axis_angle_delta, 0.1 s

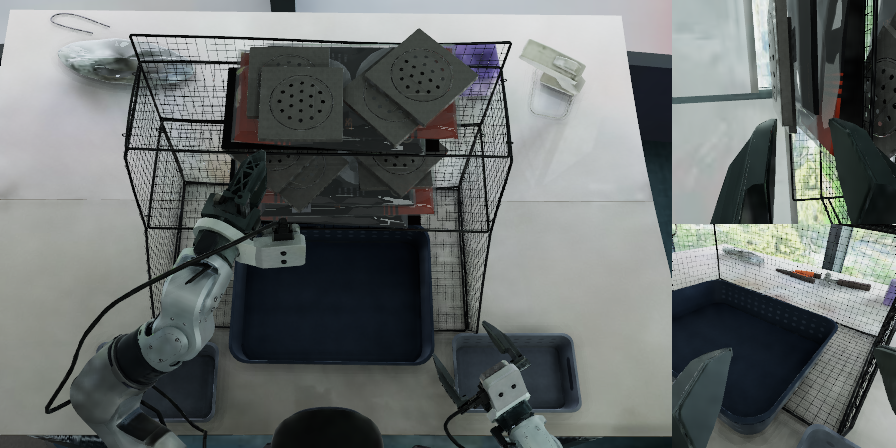R 233 -184 161, 86 50 -12, 51 -85 11, 82. L 384 86 415, 92 -38 -12, -10 7 -99, 29. Camera -1 4 1147, 39 -1 -92, -1 -100 1

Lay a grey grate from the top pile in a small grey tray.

left position: 0.1 0.5 1.0; rotation: -0.48 -0.72 0.49 1.9; gripper: 2.8
